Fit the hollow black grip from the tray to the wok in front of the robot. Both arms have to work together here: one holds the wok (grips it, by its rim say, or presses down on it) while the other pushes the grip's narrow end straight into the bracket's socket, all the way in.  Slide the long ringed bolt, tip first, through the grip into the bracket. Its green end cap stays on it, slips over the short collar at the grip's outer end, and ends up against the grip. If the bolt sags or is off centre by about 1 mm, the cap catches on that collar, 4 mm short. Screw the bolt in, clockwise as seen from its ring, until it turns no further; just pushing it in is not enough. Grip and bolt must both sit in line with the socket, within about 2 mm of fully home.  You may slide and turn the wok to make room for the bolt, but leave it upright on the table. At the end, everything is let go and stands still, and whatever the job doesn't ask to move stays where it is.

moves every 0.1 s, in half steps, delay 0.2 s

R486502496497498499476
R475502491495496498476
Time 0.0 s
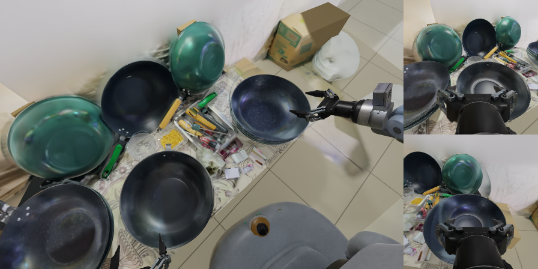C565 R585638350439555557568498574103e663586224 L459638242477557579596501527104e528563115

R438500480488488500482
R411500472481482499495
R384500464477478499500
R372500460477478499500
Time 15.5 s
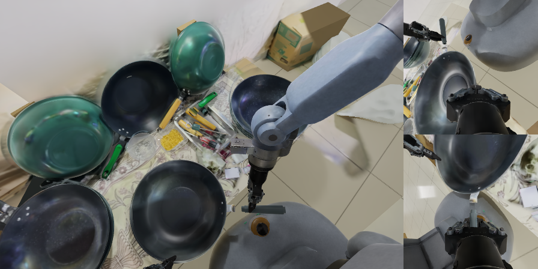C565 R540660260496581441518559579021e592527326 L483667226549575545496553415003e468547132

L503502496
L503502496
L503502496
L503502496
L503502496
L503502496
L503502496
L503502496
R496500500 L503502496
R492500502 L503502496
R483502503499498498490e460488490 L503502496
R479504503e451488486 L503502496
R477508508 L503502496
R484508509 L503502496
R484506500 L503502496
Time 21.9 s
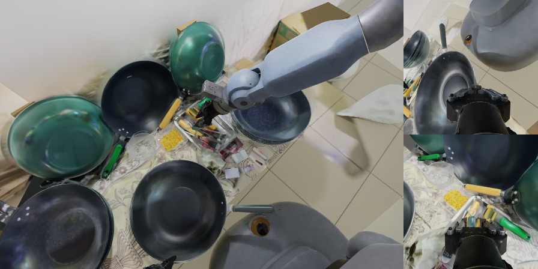C565 R494665342453587513517494598036e590532324 L483667226549575545496553415003e468547131

L503502496
L503502496
R500506500 L503502496
R500514500 L503502496
R500528500 L503502496
R498534501 L503502496
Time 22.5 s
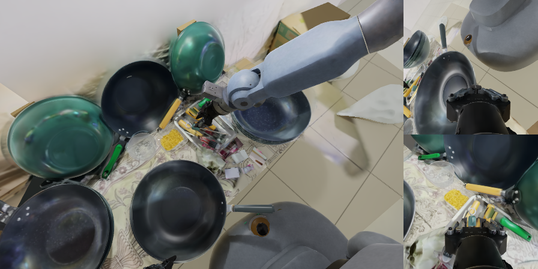C565 R495666341454588513517494598036e590533324 L483667226549575545496553415003e468547131

R499536503e506544490 L503502496
R498534505e510546490 L503502496
R500524504 L503502496
R501514506 L503502496
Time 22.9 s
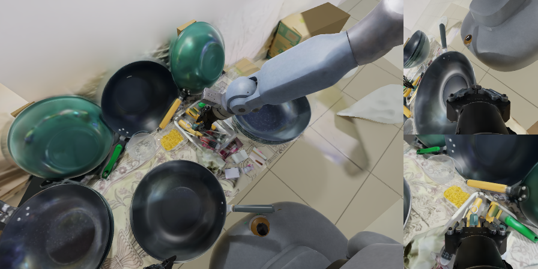C565 R495673340454588513516494599036e589539322 L483667226549575545496553415003e468547131

R496504505 L503502496
R495500503 L503502496
R495496503 L503502496
R495496503 L503502496
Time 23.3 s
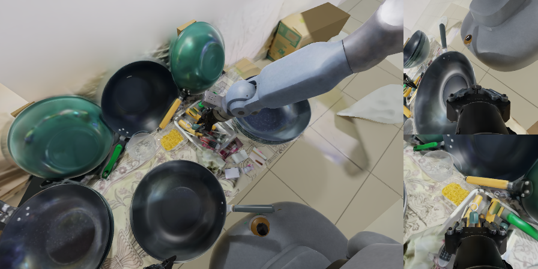C565 R495676341454588513517494598036e590542321 L483667226549575545496553415003e468547131

R495496503 L503502496
R497498502 L503502496
L503502496
L503502496
L503502496
L503502496
L503502496
L503502496
L503502496
R501500502500500500463 L503502496
R500500500500500500463 L503502496
R500500500500498500475 L503502496
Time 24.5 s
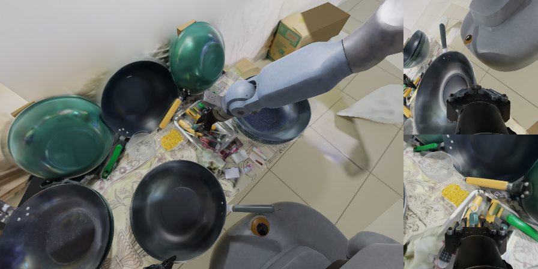C565 R495675341454588513517494598030e590542321 L483667226549575545496553415003e468547131

R500500500500498500475 L503502496
R500500500500500500475 L503502496
L503502496
L503502496
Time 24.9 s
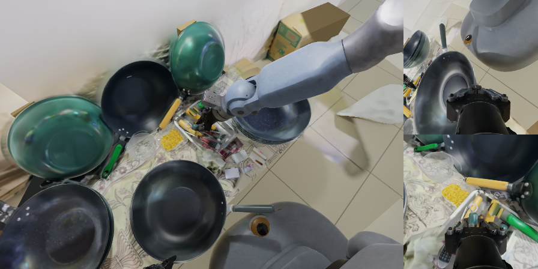C565 R495675341453587513517494598025e590542321 L483667226549575545496553415003e468547131

R500492500 L503502496
R500484500 L503502496
R502464499 L503502496
R503450496 L503502496
R492424482498492501490e537462521 L503502496
R489410467496486500490e540456521 L503502496
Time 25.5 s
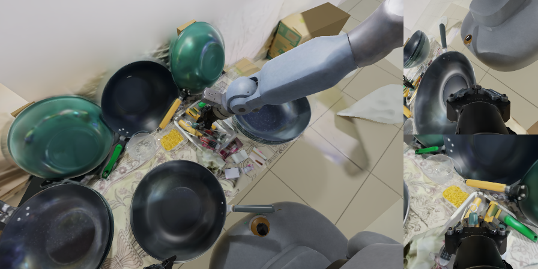C565 R495671341454588513517494598025e591539323 L483667226549575545496553415003e468547131

R494408444499474503490 L503502496
R503412425505460504490 L503502496
R533436403510442506490 L503502496
R552450397516428507490 L503502496
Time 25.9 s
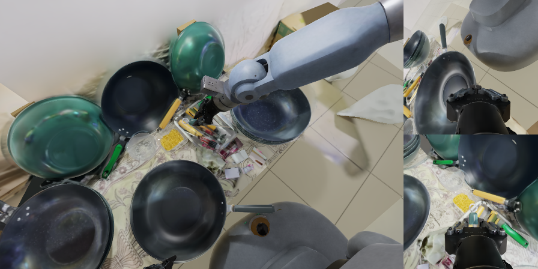C565 R493653334451587507503493600025e598528327 L483667226549575545496553415003e468547131

R572464391520422507490e554448511 L503502496
R574466392521422509490e554456506 L503502496
R586474396516424512490 L503502496
R594478406511422515490 L503502496
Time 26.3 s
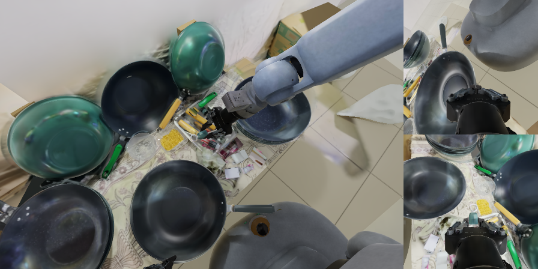C565 R503643315446584492453478586025e606516329 L483667226549575545496553415003e468547131

R611488424507426517490 L503502496
R620494435505428520490e580494499 L503502496
R627498440502430520490e585508496 L503502496
R626500443500430521490 L503502496
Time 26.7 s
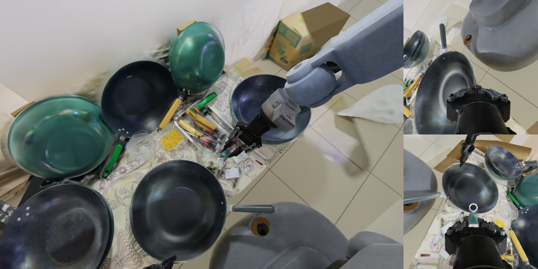C565 R522639297447578468419463545025e617508329 L483667226549575545496553415003e468547131

R622498443498430522490 L503502496
R620502448498430522490 L503502496
R617502448495430519490e536530494 L503502496
R615502447488430516490e444492506 L503502496
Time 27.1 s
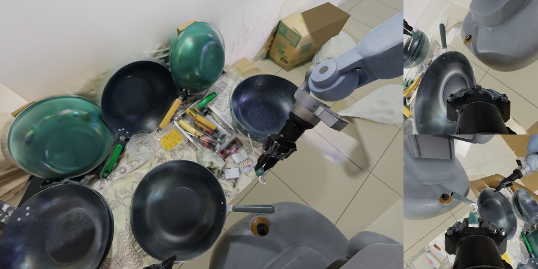C565 R548638284459571442414449497025e628509329 L483667226549575545496553415003e468547131

R607504449480428514490 L503502496
R618506449477418508490e299482501 L503502496
R632508449475412505490e338520490 L503502496
R629510448475412505490e377546482 L503502496
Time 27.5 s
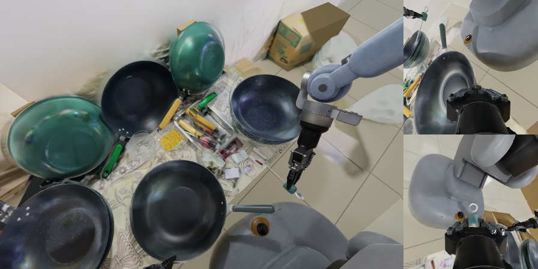C565 R569638272486560421433436463025e616510329 L483667226549575545496553415003e468547131

R599512451477428504490 L503502496
R580512455478436506490 L503502496
R550512467484454504490e422536471 L503502496
R525512475489472501490e437528474 L503502496
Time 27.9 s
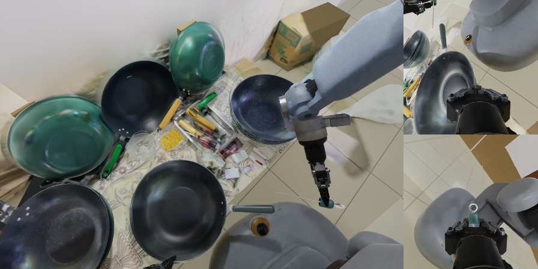C565 R593639261533546418464425444025e590516326 L483667226549575545496553415003e468547131

R508512493496486500490 L503502496
R496510497 L503502496
R496506500 L503502496
L501502497
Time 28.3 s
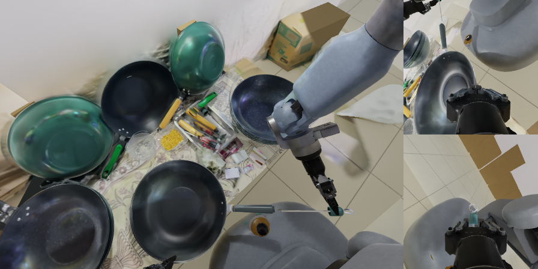C565 R597641257547541422475421444025e580521322 L483667226549575545496553415003e468547131

L503502496
L503502496
L503502496
L503502496
L503502496
L503502496
L503502496
L503502496
L503502496
L503502496
L503502496
R497502502 L503502496
R493504504501502502490 L503502496
R482506505 L503502496
R473508506501504502490 L503502496
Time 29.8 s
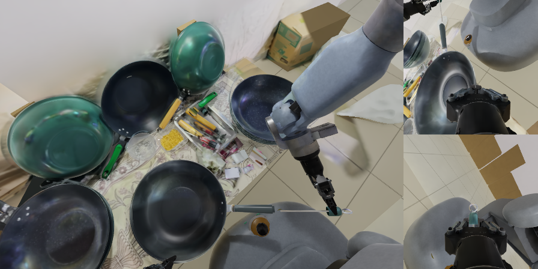C565 R596642257547541422476421444025e579522321 L483667226549575545496553415003e468547131

R462512505 L503502496
R456514504 L503502496
R442518503 L503502496
R436520504 L503502496
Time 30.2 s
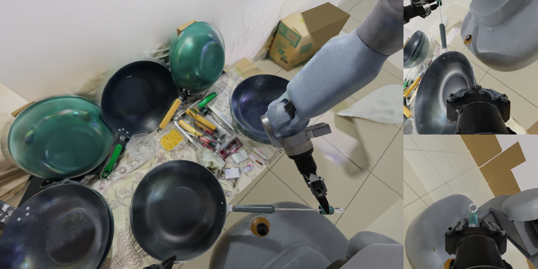C565 R591644258546542421476421444025e578524320 L483667226549575545496553415003e468547131

R434524505502500503490 L503502496
R437526506501500506490 L503502496
R443526505500500509490 L503502496
R450530505501500511490 L503502496
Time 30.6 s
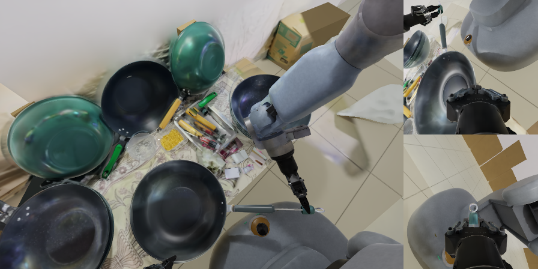C565 R579647258545542422477421444025e572529317 L483667226549575545496553415003e468547131

R464522504500500509490e506522499 L503502496
R476516502501500506490e510516501 L503502496
R487506501 L503502496
R495502503 L503502496
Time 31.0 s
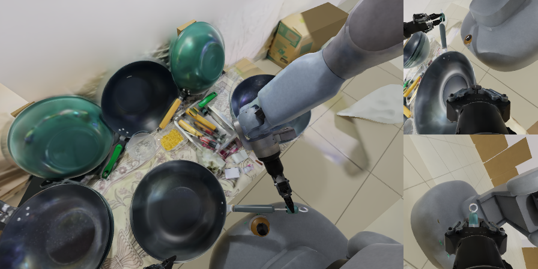C565 R571652259543545422482419443025e571533315 L483667226549575545496553415003e468547131

L503502496
L503502496
L503502496
L503502496
L503502496
L503502496
L503502496
L503502496
L503502496
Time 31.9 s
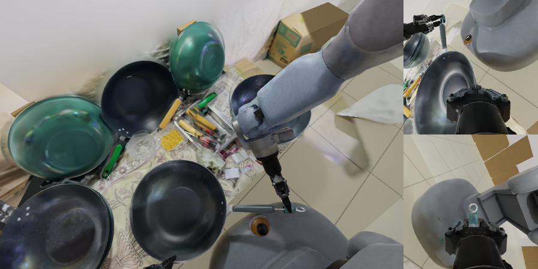C565 R569653259542546422483420443025e571534315 L483667226549575545496553415003e468547131

L503502496
L503502496
R500500500500500500514 L503502496
R500500500500500500511 L503502496
R497496504500500500509 L503502496
R494494510 L503502496
R495488524499506498500 L503502496
R498486533499512498500 L503502496
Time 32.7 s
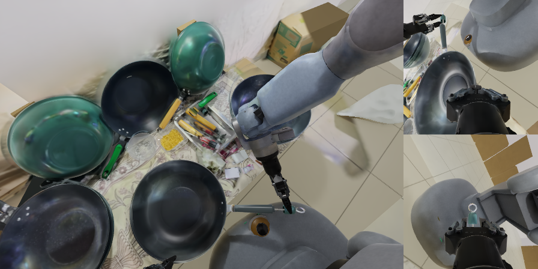C565 R569652259542546422482419444035e572534315 L483667226549575545496553415003e468547131

R514484541495530496500 L503502496
R523482540489546492500 L503502496
R543488536486562487500 L503502496
R548494524483572486500 L503502496
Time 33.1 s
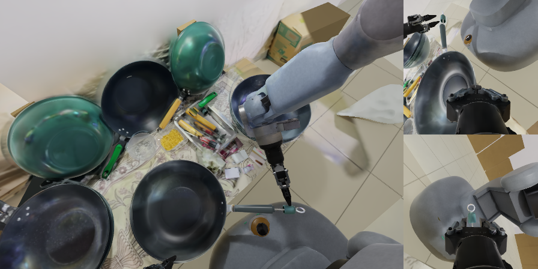C565 R569648265530542414472418450035e579533319 L483667226549575545496553415003e468547131

R553496509480576486500 L503502496
R548498496480576484500 L503502496
R541502486480576484500e618522502 L503502496
R536504482480576486500e612522492 L503502496
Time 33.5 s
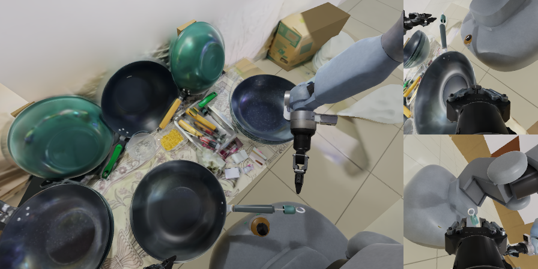C565 R577647271484530406446418483035e606537326 L483667226549575545496553415003e468547131

R535504473480574486500 L503502496
R532504471478576485500 L503502496
R517500465476576486500 L503502496
R508498461479574487500 L503502496
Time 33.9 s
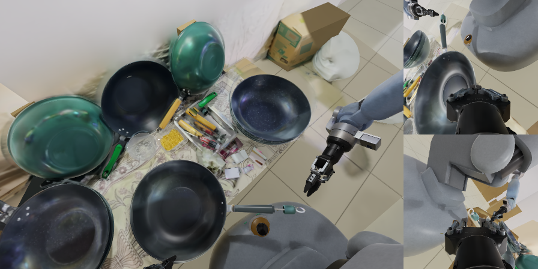C565 R583648270437523426441424527035e631540324 L483667226549575545496553415003e468547131

R502496458479574487500 L503502496
R500496454477576488500e597530441 L503502496
R498494455481566490500e586532440 L503502496
R499494462482558492500 L503502496
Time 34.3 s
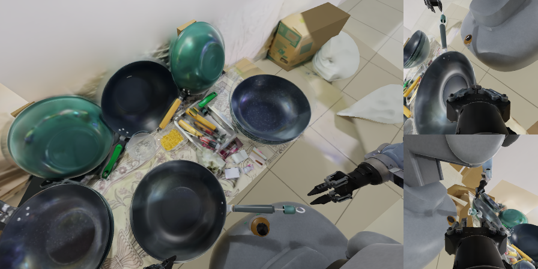C565 R585649266408523468461436566035e650545316 L483667226549575545496553415003e468547131

R493492476488540495500 L503502496
R498496476491522496500e533514470 L503502496
R495496491497510499500e526502481 L503502496
R497498495 L503502496
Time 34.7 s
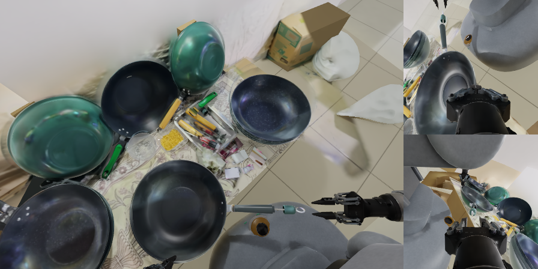C565 R585649260404527499484445582035e661551307 L483667226549575545496553415003e468547131

R496498497 L503502496
R496498497 L503502496
R496498497 L503502496
R496498497 L503502496
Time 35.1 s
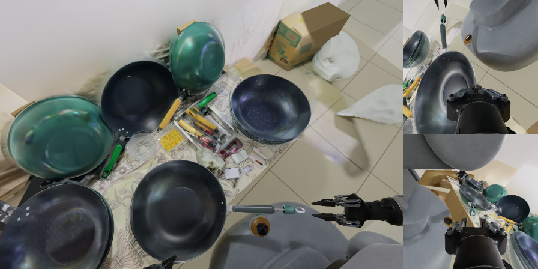C565 R585649260404528502486445583035e664552305 L483667226549575545496553415003e468547131

L503502496
L503502496
L503502496
L503502496
L503502496
L503502496
L503502496
R496502500502500503500 L503502496
R488506500507498508500 L503502496
R478512501511496512500 L503502496
R471518502512496514500e499540473 L503502496
R470516503510498510500e509528472 L503502496
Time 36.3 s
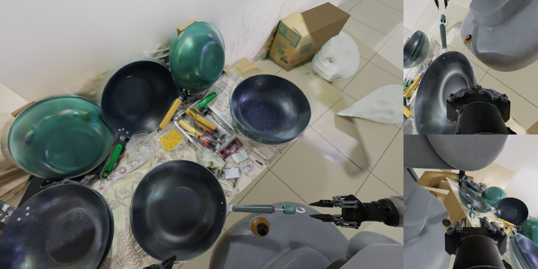C565 R583649259403523502488443581035e662554304 L483667226549575545496553415003e468547131

R476516507505502504500 L503502496
R480508502 L503502496
R488506502 L503502496
R497504502e515496489 L503502496
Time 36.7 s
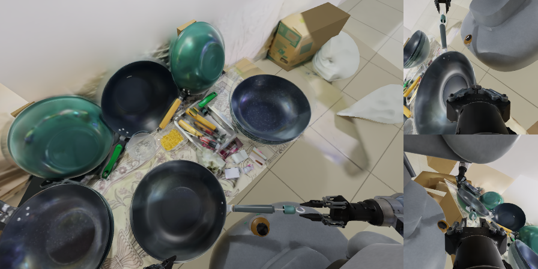C565 R577651259401517502491438578035e662560301 L483667226549575545496553415003e468547131

Re517496490 L503502496
R505502504 L503502496
R504502503 L503502496
R504500503 L503502496
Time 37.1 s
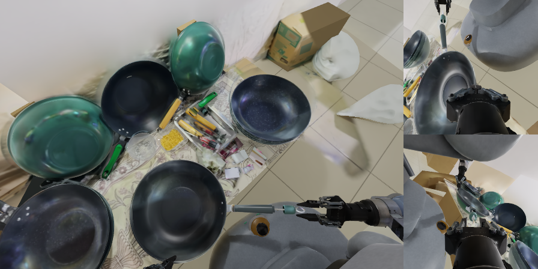C565 R575652259401517502491438578035e663560300 L483667226549575545496553415003e468547131

R504502503 L503502496
L503502496
L503502496
L503502496
L503502496
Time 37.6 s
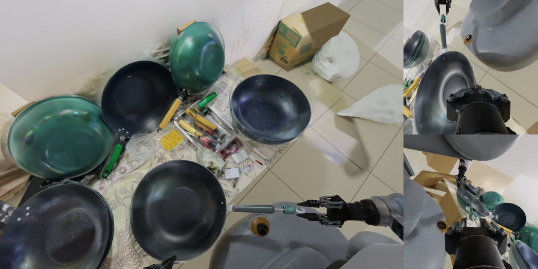C565 R575652259401517502491438578035e663560300 L483667226549575545496553415003e468547131

L503502496
L503502496
L503502496
R500500500500500500464 L503502496
R500500500500500500464 L503502496
R500500500500500500475 L503502496
R500500500500500500495 L503502496
L503502496
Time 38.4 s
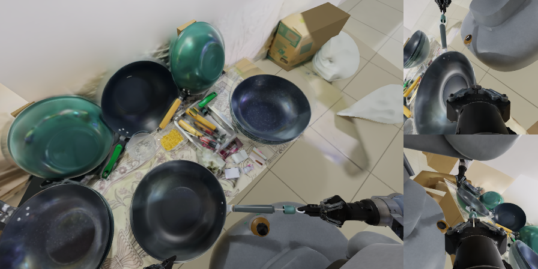C565 R576652259401517502491438578004e663560300 L483667226549575545496553415003e468547131

L503502496
L503502496
L503502496
L503502496
R497498499512496498497 L503502496
R496496500525494495497 L503502496
R488490502548488491497 L503502496
R482486501569484489497 L503502496
R476484502569484489497e527470499 L503502496
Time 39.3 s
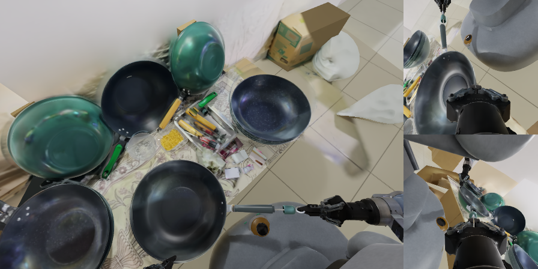C565 R575652259402520501486427567003e664558300 L483667226549575545496553415003e468547131

R475484500560486489497e523474496 L503502496
R476490502538492495497 L503502496
R475496500515496498497 L503502496
R479500500 L503502496
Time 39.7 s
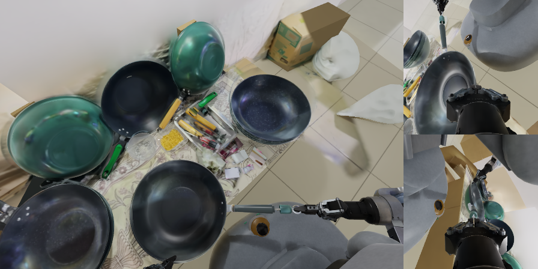C565 R572650260404528501473407526004e668553301 L483667226549575545496553415003e468547131

R482498501 L503502496
R490498499 L503502496
R494496501 L503502496
R496498500 L503502496
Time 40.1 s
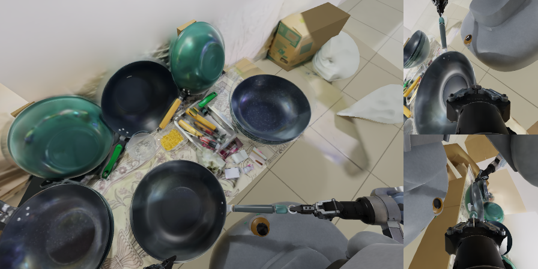C565 R569650260404529501472406521004e667554301 L483667226549575545496553415003e468547131

R496498500 L503502496
R496498500 L503502496
R496498500 L503502496
L503502496
L503502496
L503502496
L503502496
L503502496
L503502496
L503502496
R496502500 L503502496
R488502500 L503502496
R493502499 L503502496
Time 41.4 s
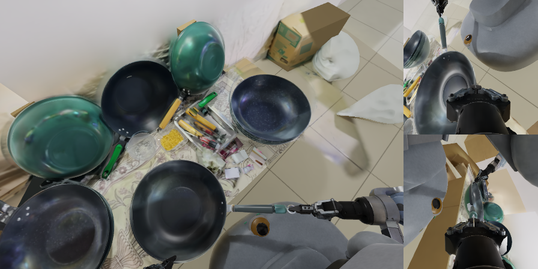C565 R568650260404528501472406521003e667554301 L483667226549575545496553415003e468547131

L503502496
L503502496
L503502496
L501502497
L501502497
L503502496
L501502497
L501502497
L501502497
L501502497
L501502497
L501502497
R498500501487504501497 L501502497
R498500501470510501497 L501502497
R498500501444518502497 L501502497
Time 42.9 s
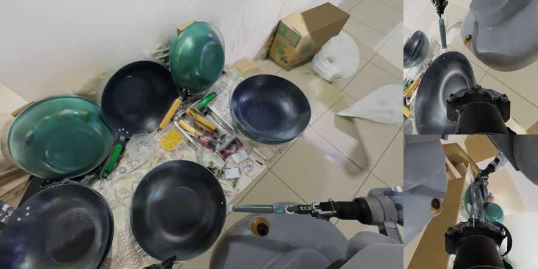C565 R567650260404528501473407523003e666554301 L483667226549575545496553415003e468547131

R498500501423524502497 L501502497
R498500501419524502497 L501502497
R498500501419524502497 L501502497
R500500500419524502497e514500488 L501502497
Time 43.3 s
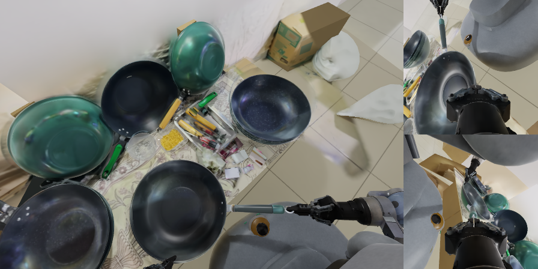C565 R567651260404528502480427565003e667555301 L483667226549575545496553415003e468547131

R500498500417524503497e515498487 L501502497
R501498502417524503497 L501502497
R501498502419524502497 L501502497
R500498500419524502497 L501502497
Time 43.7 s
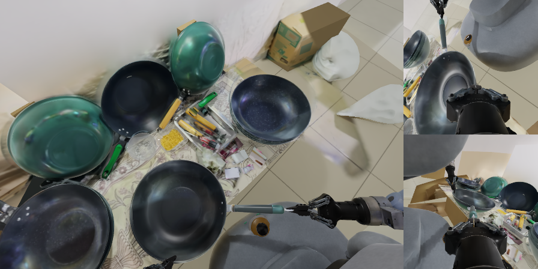C565 R566651259404528502496480598004e669555298 L483667226549575545496553415003e468547131

R499494503419526502496 L501502497
R499490507406530505496e567496407 L501502497
R498484508401534508496e540496441 L501502497
R498486505421528506496e523498464 L503502496
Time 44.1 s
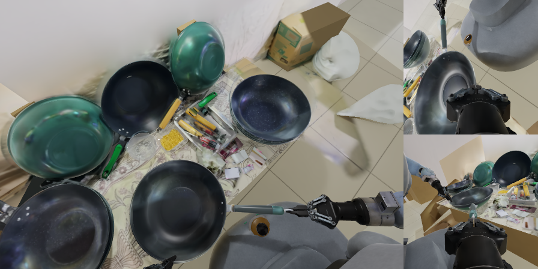C565 R567653258405530502512533594004e679555287 L483667226549575545496553415003e468547131

R499490503443520505495 L501502497
R498494501476508502494 L501502497
R499498498494502501492 L501502497
R500498500498500501492 L501502497
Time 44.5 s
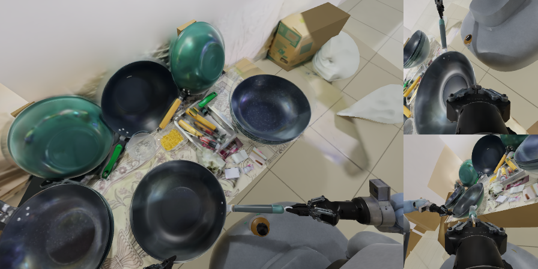C565 R567652259404528503523572566008e684555279 L483667226549575545496553415003e468547131

R500498500500500500492 L501502497
L501502497
L501502497
L501502497
